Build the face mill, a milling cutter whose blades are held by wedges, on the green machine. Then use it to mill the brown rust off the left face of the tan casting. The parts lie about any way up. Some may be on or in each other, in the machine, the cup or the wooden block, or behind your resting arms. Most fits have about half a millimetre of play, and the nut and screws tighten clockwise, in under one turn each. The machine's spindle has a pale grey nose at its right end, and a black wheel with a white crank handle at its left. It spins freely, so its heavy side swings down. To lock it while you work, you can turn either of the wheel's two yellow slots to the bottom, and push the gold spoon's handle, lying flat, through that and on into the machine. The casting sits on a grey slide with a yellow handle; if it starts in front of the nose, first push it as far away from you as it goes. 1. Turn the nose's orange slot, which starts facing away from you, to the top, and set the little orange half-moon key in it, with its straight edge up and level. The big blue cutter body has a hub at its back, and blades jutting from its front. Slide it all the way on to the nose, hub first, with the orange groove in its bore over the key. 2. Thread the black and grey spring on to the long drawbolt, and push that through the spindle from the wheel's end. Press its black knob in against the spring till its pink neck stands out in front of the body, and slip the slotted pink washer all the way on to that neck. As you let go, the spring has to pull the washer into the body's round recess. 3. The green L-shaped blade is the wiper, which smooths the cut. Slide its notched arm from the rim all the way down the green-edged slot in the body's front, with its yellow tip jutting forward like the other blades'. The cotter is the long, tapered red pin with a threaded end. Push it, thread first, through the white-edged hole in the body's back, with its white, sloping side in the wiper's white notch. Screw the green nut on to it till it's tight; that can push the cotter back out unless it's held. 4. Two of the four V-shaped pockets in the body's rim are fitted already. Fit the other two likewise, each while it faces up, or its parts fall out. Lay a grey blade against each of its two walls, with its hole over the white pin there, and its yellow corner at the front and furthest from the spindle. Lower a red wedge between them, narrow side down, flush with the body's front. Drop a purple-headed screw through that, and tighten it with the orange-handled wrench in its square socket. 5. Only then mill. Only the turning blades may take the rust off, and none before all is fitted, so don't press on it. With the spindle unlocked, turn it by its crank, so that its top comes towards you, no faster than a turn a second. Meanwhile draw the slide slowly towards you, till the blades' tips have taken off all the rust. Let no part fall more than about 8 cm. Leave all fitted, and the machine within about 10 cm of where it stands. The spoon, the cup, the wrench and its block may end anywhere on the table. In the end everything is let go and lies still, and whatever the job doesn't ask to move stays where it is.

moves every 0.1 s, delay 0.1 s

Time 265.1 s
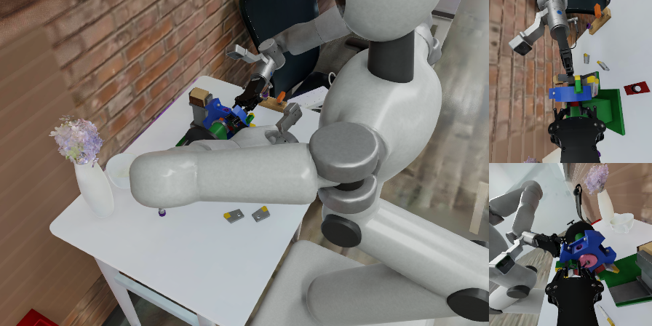C547 R496703485462516409423549541022e587647535 L490703475457542579544587477020e469637375

hold
hold
R499499500500501501514 L500499500500500500490
R499499500500500501507
R499499500500500500505
hold
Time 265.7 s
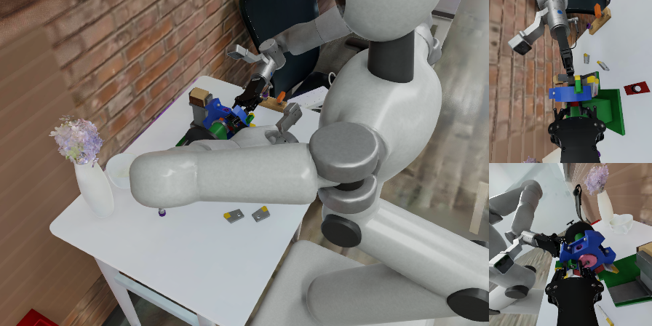C547 R495703485461516409423548541029e587647535 L490703475457542579544587477020e469637375

hold
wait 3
R503499507 L500500500500500500514
R506498514 L500500500500500500508
R510497526
R511496530
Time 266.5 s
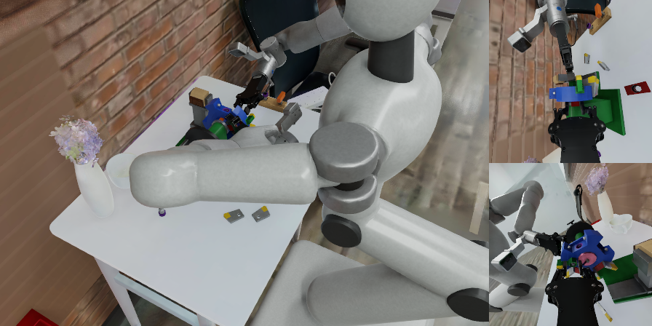C547 R498701490462515409422548541029e588647535 L490703475457542580544587478028e469637374

R507497522
R502499509 L504497494
R501500502 L507494488
L506496491e499495498
L505497491e499495499
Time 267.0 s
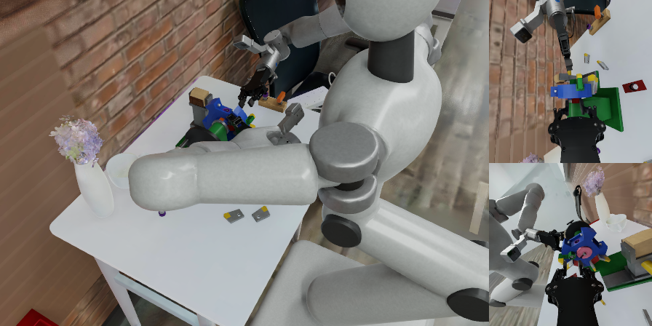C547 R500701495461516409423548542029e589646535 L491701472456542579544587478028e469637373

L507496491
L507497490
L505498491
L504499492
L504500493
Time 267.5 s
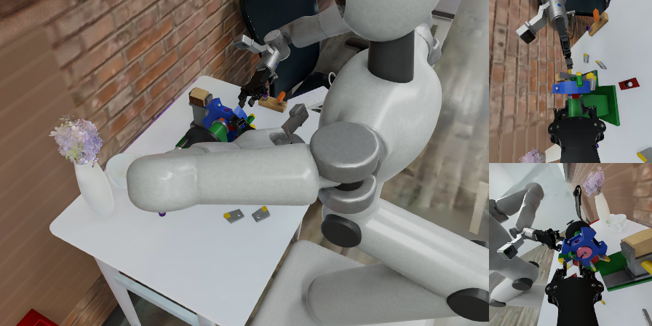C547 R500701495461516409423548541029e589646535 L494699469456542580544587478028e469636371

L504499494
L504500494
L504500494
L503501495
L502502497
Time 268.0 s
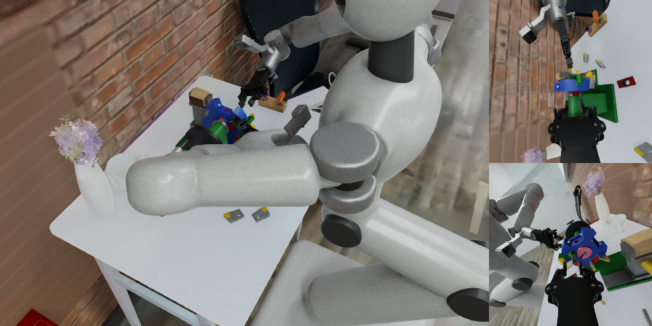C547 R500701495461516409423548542029e589646535 L495697467456542580543587478028e469636370

L502502498
L502502498
L502502499
L501502499
L501502499
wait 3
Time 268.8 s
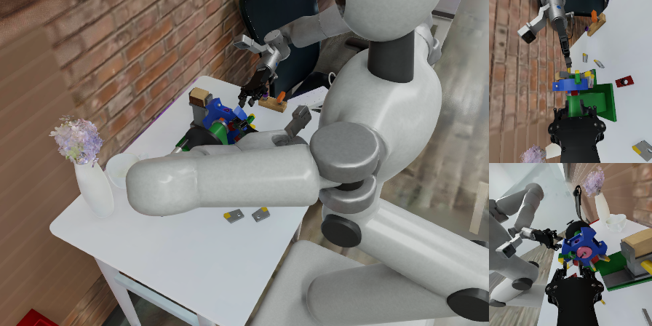C547 R500701495461516409423548542029e589646535 L495698466456542579544587478028e469636369

hold
R499506508504501501500
R498512516508501501500
R497518524513502500500
R496520528515502501500
R497512519510502501500
R497513519510502501500
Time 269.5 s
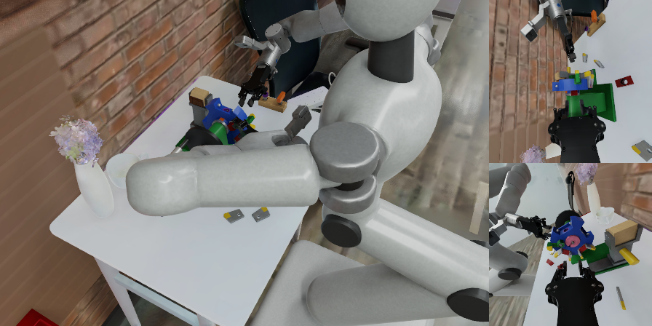C547 R499708505459531414423539551029e589645536 L495698466456542579544587478028e469636369

R498519524514502501500
R498512519510502500500
R498512519510501501500
R497519526514502501500
R497513518509502500500
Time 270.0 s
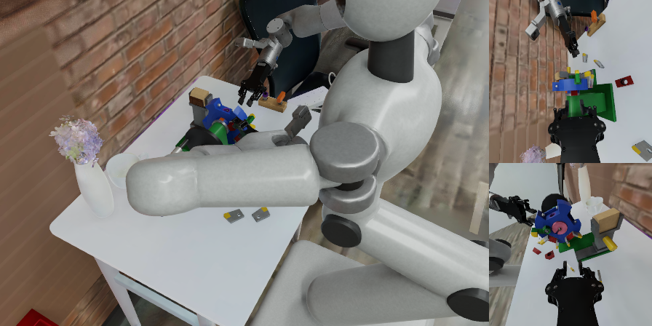C547 R499717516456548424424526560029e589643536 L495698466456542579544587478028e469636369

R497512518509501501500
R497518524514502501500
R497513517510502501500
R499509513508501501500
R499512515509501500500
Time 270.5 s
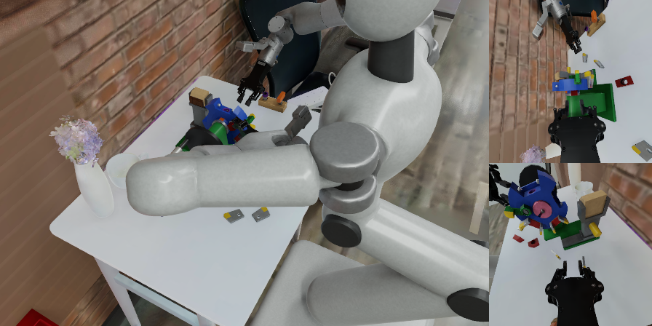C547 R498725527453561437426512567029e589642536 L495698466456542579544587478028e469636369

R498510514508501500500
R498508512506500501500
R498505507504500501500
R498505506504501500500
R499505505503500500500
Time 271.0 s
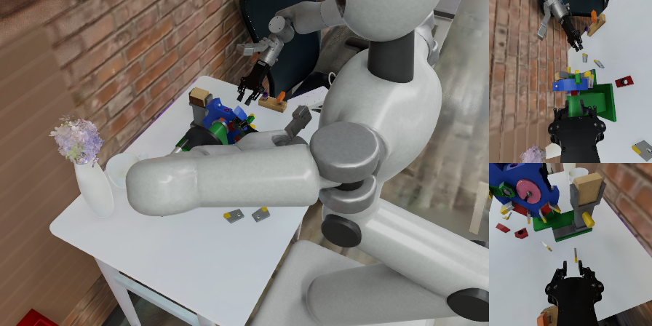C547 R497729533452567444427505569029e589642536 L495698466456542579544587478028e469636369

R499504504503500500500
R499504504503500500500
R499504503503500500500
R499504504
R498503503502500500500
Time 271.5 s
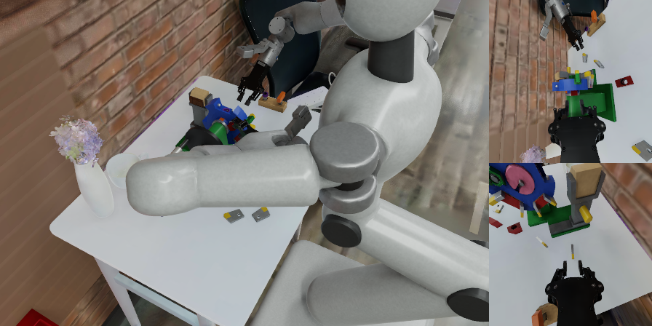C547 R497731535451570448428501569029e589642536 L495698466457542579544587478028e469636369

R499502501
hold
hold
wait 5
R495506495
R491511492
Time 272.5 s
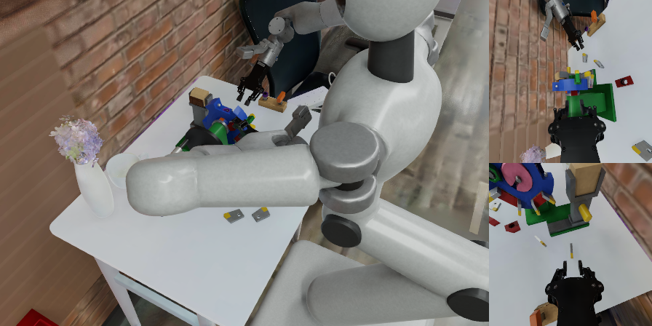C547 R497732535451571449428500569029e588642536 L495698466457542579544587478028e469636369

R492513490
R494511492
R495509494
R496507495
R496506496
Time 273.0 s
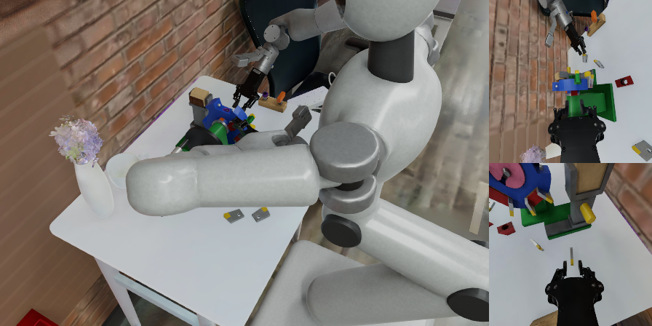C547 R493737532451571449428500569029e585645535 L495698466457542579544587478028e469636369

R497505497
R497505497
R497505497
R497505497
R498503498500500500471
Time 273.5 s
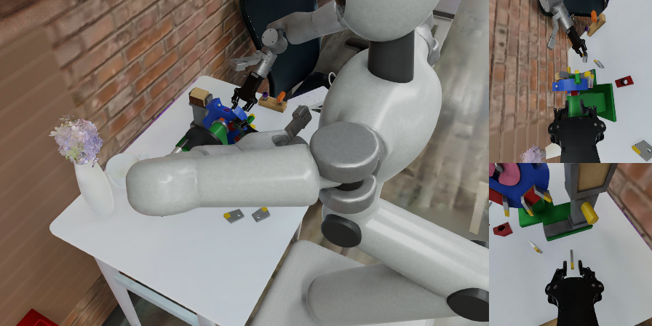C547 R492739530451571449428500569029e583646535 L495698466457542579544587478028e469636369

R500501499500500500471
R500500500500500500483
R500500500500500500494
R500500500500500500494
R500500500500500500494
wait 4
R501494500
R501488501
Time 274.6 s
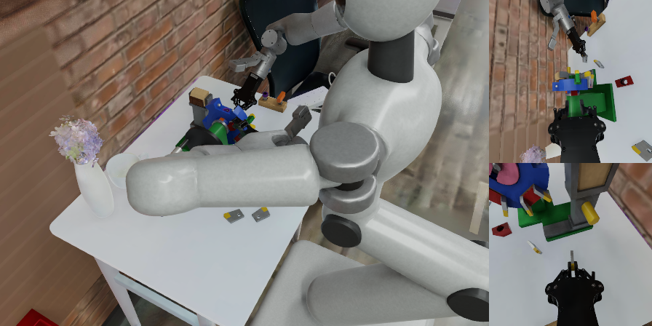C547 R492739529452571449428501569007e583645535 L495698466457542579544587478028e469636369

R500479502
R500474501
R499481501
R499492501
hold
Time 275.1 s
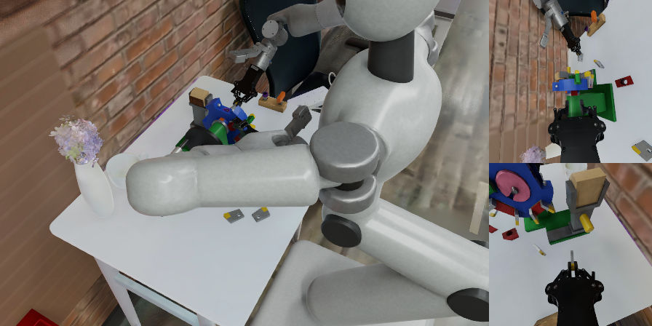C547 R492731530451571449428500569007e586641536 L495698466457542579544587477028e469636369

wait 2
R499488492499497499494
R499476485498495497494
R497462477497494496494
R497454473496494495494
R495449471496493496494
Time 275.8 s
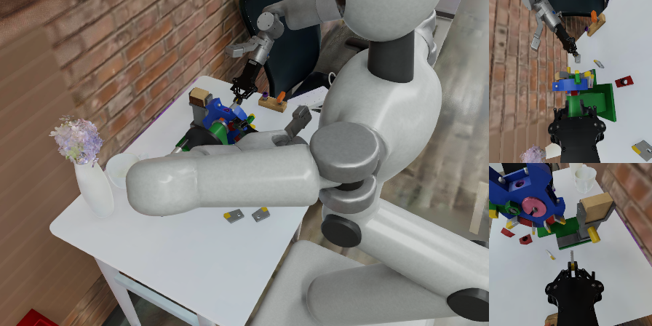C547 R492719521462572442423510563007e586637537 L495698466457542579544587477028e469636369

R495449471496492496494
R496450470496492495494
R495450469496493495494
R495451467496492495494e488490499
R495453466496492495494e485490498
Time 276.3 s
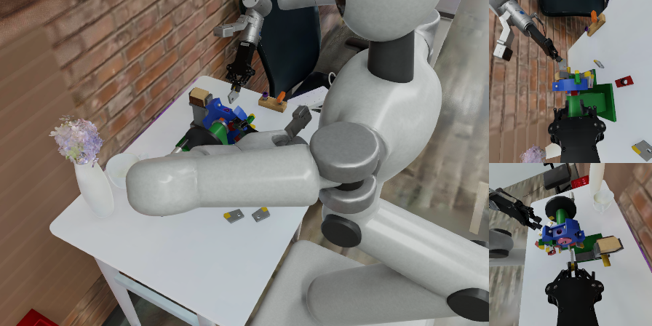C547 R492694506478570432417523551007e584630537 L495698466457542579544587477028e469636369

R494474469497494497494
R494493476498497499494
R496502481
R497503484499498499494
R498502486
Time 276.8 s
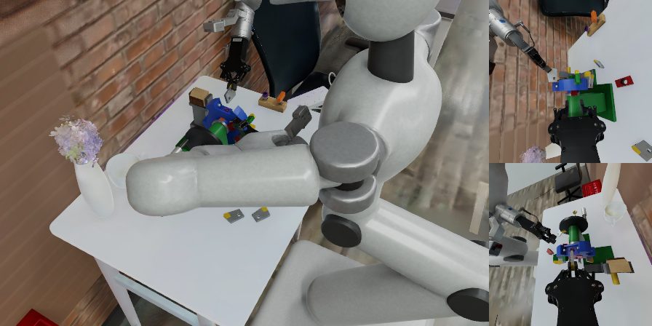C547 R490688494484568429415528545007e579628536 L495698466457542579544587477028e469636369

R498501489e493493498
R498501493e495492499
R496501499
R495502500
R494503501
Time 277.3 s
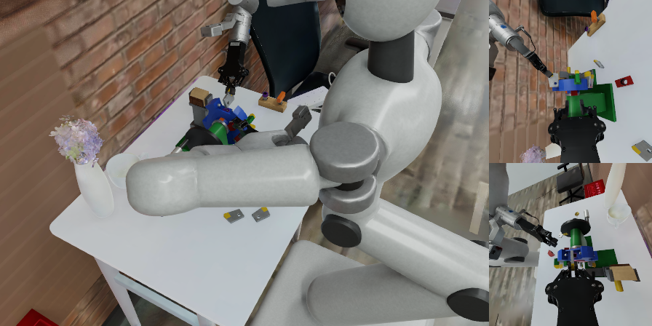C547 R488688492485568428415528545007e577626536 L495698466457542579544587477028e469636369

R494504501
R494504501
R497503500e493494498
Re495493498
R499500501
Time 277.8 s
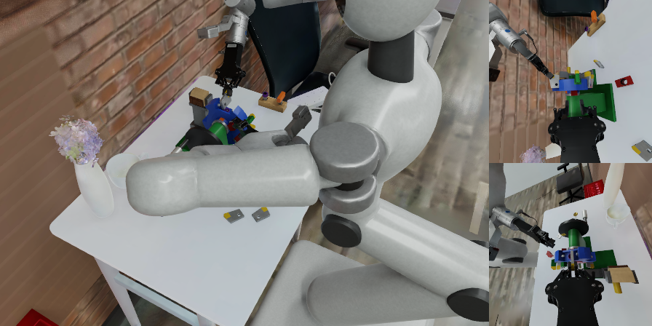C547 R487690492485568428415529544007e574626535 L495698466457542579544587477028e469636369

hold
hold
hold
R498501499
R497501499
R495502499
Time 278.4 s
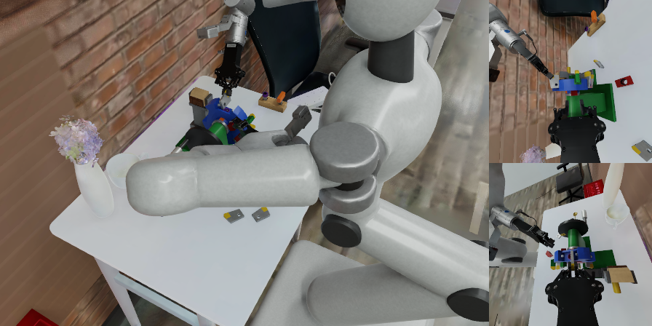C547 R486690492485568428415528544007e574625535 L495698466457542579544587477028e469636369

R495504498
R497503498
R498502500e494494498
R497501501e494493498
R496500502
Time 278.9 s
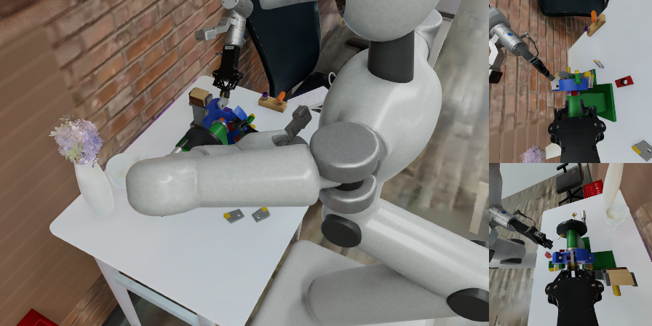C547 R485691491485568428415529544007e572624534 L495698466457542579544587477028e469636369

R496500502
R497500501499500498494
R497501501499500497494
R496503502499500496494
R496503502498500496494
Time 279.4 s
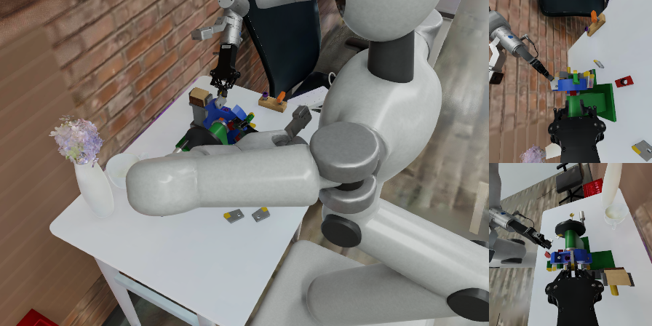C547 R483691492487568427416531544007e568624533 L495698466457542579544587477028e469636369

R496503502498500497494
R496503501498500496494e487495494
R497503501499500497494e488494494
R500500500500500500494
R500500500500500500494
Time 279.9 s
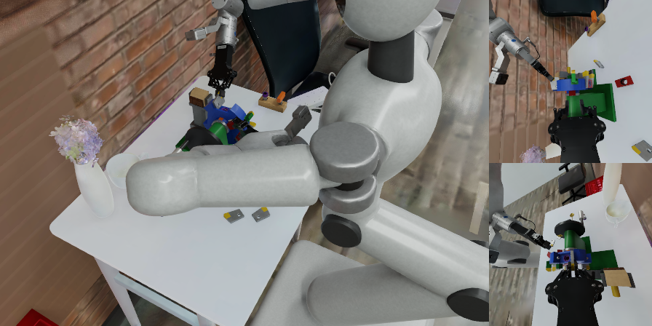C547 R481692493490566425417537543007e563623531 L495698466457542579544587477028e469636369

hold
hold
hold
hold
R500500500500500500518
R500500500500500500518
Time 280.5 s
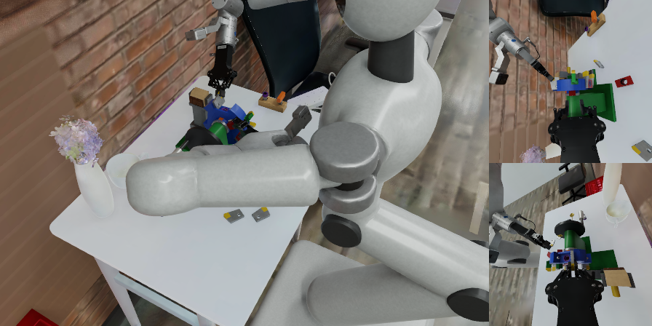C547 R481692493491566425417537543009e563623531 L495698466457542579544587477028e469636369

R500500500500500500515
hold
hold
hold
hold
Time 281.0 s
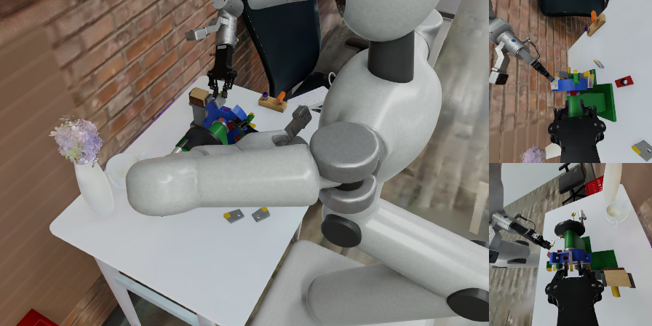C547 R481692493491566425417537543024e563623531 L495698466457542579544587477028e469636369

R501494507
R502488514
R500491511
R499497505
hold
hold
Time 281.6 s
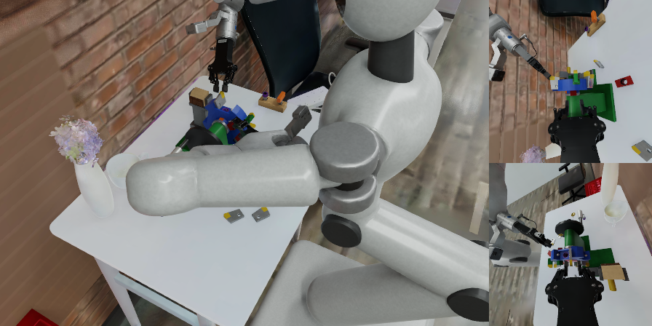C547 R482689496491566425418537543024e563619531 L495698466457542579544587477028e469636369

hold
R504498504503497502507
R507496508506495504507
R511499512509492506505
R514504515511490508500
R515514516510488508500
R515522516510487508500
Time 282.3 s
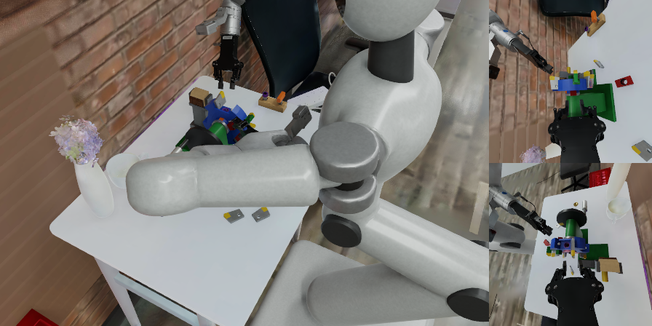C547 R487691503494576436408520533030e566617531 L495698466457542579544587477028e469636369

R516529514508488506500
R516531511506489505500
R513527508505492504500
R512528506503492503500
R512532506503491503500e498507500
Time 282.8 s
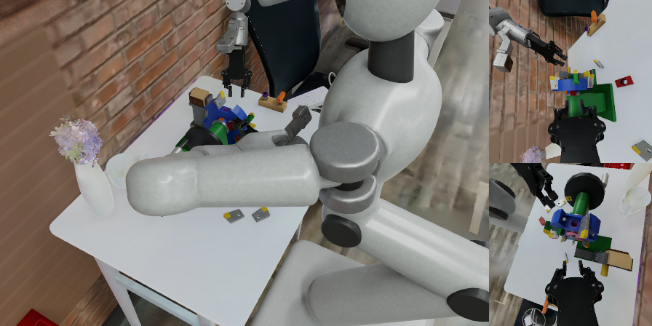C547 R494705508497583444402507516030e568619532 L495698466457542579544587477028e469636369

R513535507504492503500e497509500
R511533505503492502500
R510530502501493502500
R508527503501495501500
R507522502501496501500
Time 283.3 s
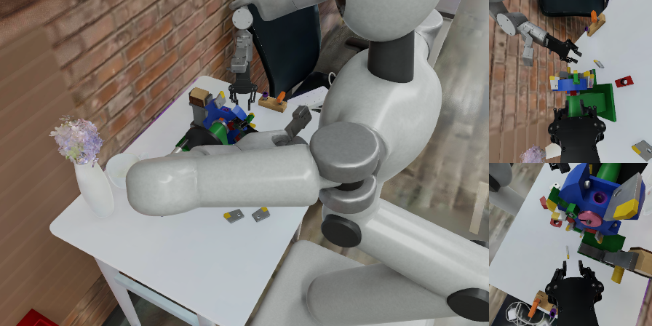C547 R498719511500585448400502504030e567623532 L495698466457542579544587477028e469636369

R505514501
R504511501501498500500
R503511501
R503511501500498500500
R503509501
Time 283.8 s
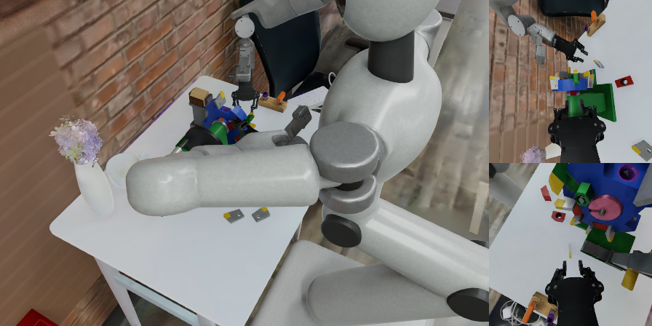C547 R500727512502586449400501499030e566626532 L495698466457542579544587477028e469636369

R502508501501499500500
R502507500
R502507500500498501500e502506501
R503507500
R502505500
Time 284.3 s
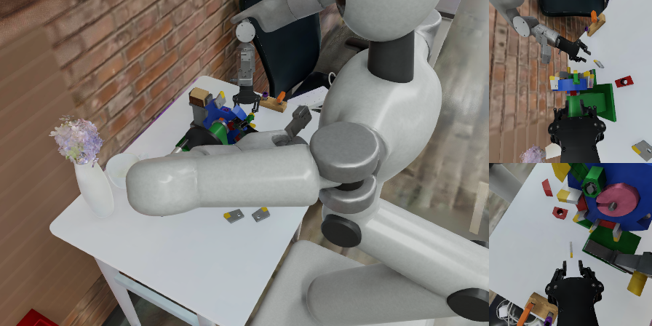C547 R501730512502587450400501496030e565628532 L495698466457542579544587477028e469636369

R501502501
hold
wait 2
R500508496
R499514492501499500500
R501516490
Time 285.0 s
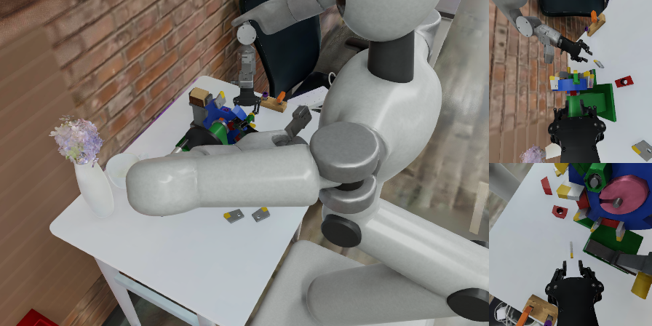C547 R501733511502587450400500496030e565630532 L495698466457542579544587477028e469636369

R501509494
R502507496
R500508495
R501509495
R501508496
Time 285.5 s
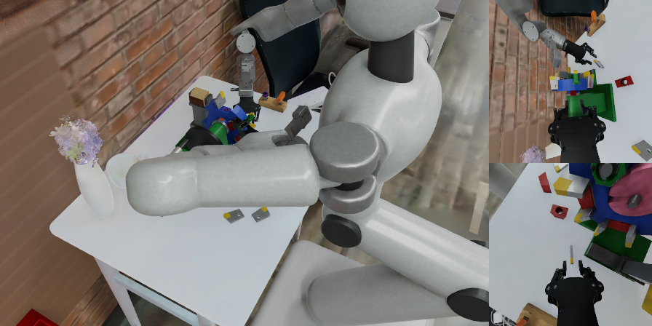C547 R501737508502587450400500495030e563632531 L495698466457542579544587477028e469636369

R501507497
R501506496
R501506496e501507500
R501506496e502507500
R501503497499500500469
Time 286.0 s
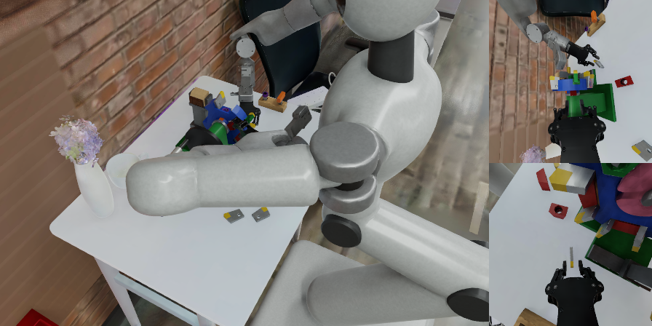C547 R501740507502587451400500495030e563634531 L495698466457542579544587477028e469636369

R501501500500500500469
R500500501500500500481
R500500500500500500494
R501500500500500500494
R501500500500500500494
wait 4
R500494500
R500488499
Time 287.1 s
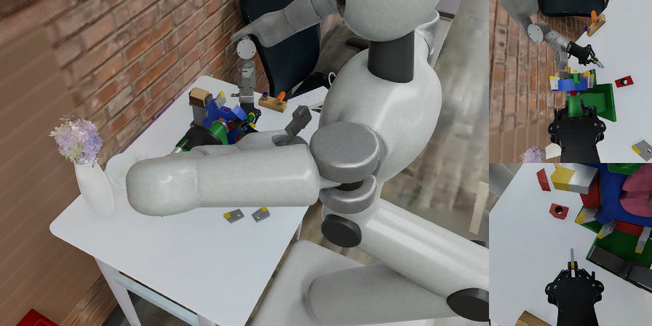C547 R502740507502587450400500495007e563634531 L495698466457542579544587477028e469636369

R499479500
R499473500
R498481501
R498493501
hold
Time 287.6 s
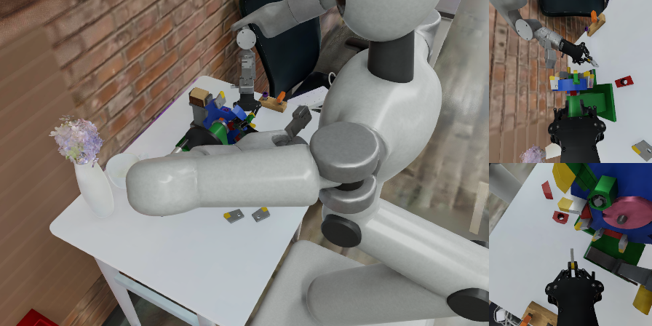C547 R502732507502587451400500495007e567629533 L495698466457542579544587477028e469636369

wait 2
R499486500500503502494
R499472501500507504494
R497454503501511508494
R496444504502514511494
R495439505502514512494
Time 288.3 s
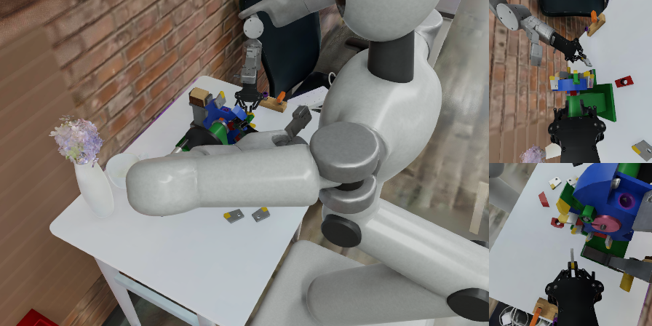C547 R501717507488587453401492510007e580623535 L495698466457542579544587477028e469636369

R496439504502514512494
R493443498503515512494e550499501
R491446493503515512494e544505499
R488455484501514512494
R486461479501514511494
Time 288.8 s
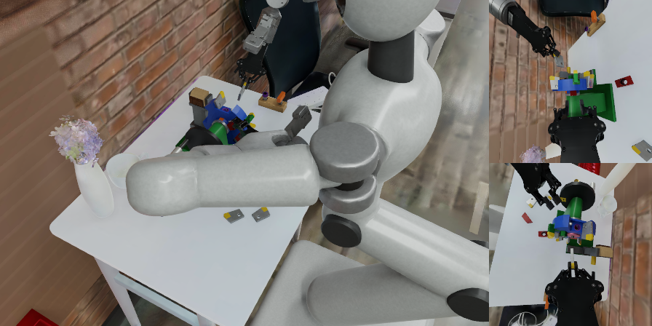C547 R498692506462585463409474533007e600619537 L495698466457542579544587477028e469636369

R488483476501508507494
R490501478501503504494
R492510481
R494509483
R495507486501500500494
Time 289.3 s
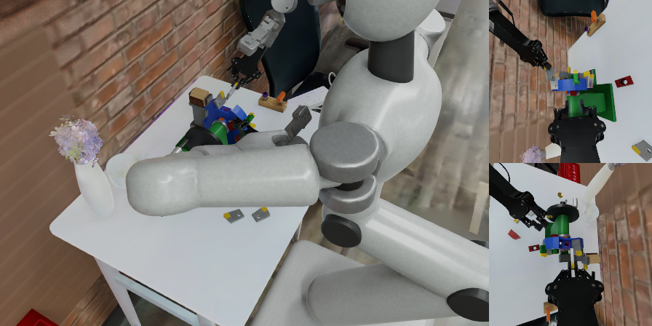C547 R492687496450581469417465543007e602619537 L495698466457542579544587477028e469636369

R496506489
R497504491500500501494
R500503493e500505501
R504503494
R505504496
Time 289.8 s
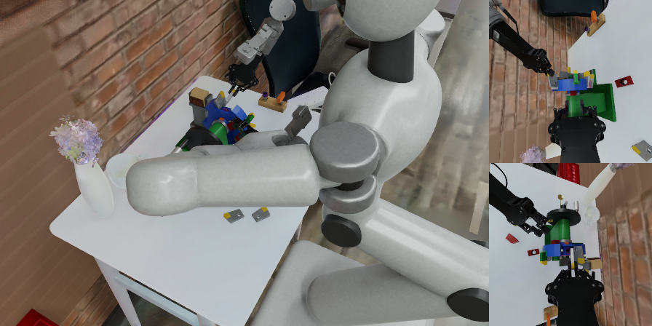C547 R491690491449581470417464543007e599620537 L495698466457542579544587477028e469636369

R504504497
R504504496
R504503497
R502501499
hold
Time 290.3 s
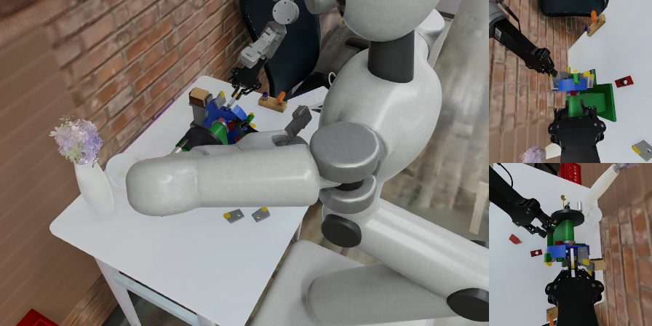C547 R492691490449581470417464543007e600621537 L495698466457542579544587477028e469636369

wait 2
R500502499
R500503498500501499494
R501504496
R501504494500501499494
R501503495
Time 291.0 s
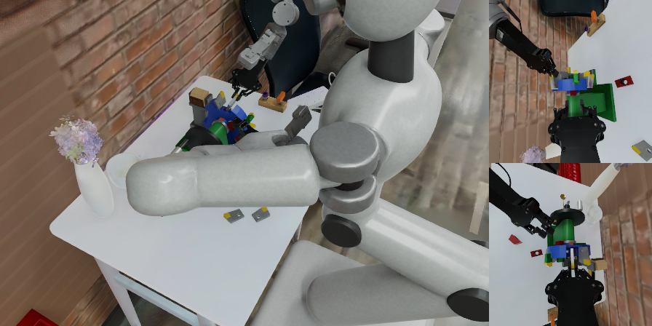C547 R492692490449581471418464544007e600621537 L495698466457542579544587477028e469636369

R502502496
R502501498
R503501498
R503502498501500501494
R504502498501500502494
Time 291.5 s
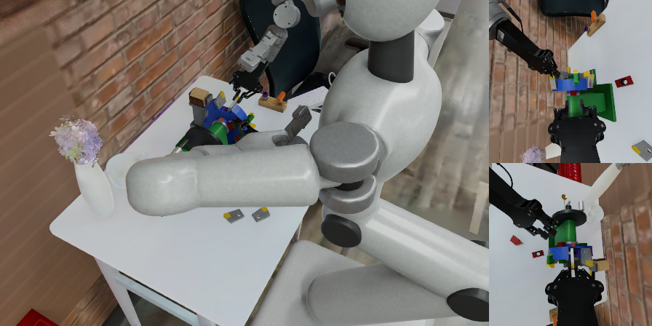C547 R493692488449581471418464544007e600621537 L495698466457542579544587477028e469636369

R505503498501500503494
R505503498501500503494
R505503497
R505503497501500500494
R503503499
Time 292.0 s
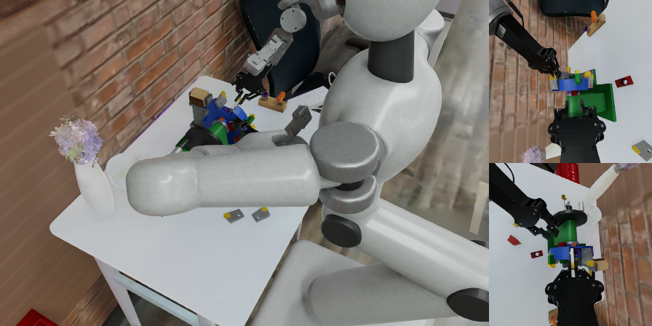C547 R495693487445579473420459544007e603622537 L495698466457542579544587477028e469636369

R502502500
R502502500
R501502500
R501502500
R501502500
R501502500
R501502500
R501502500500500500518
R501502500500500500518
R500500499499500500514
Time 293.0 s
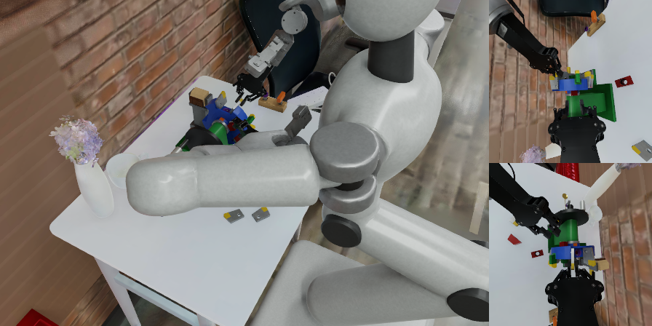C547 R495694487446580474420459544015e603622537 L495698466457542579544587477028e469636369

R499498499
R499498500
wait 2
R503494502
R507489504
R512480506
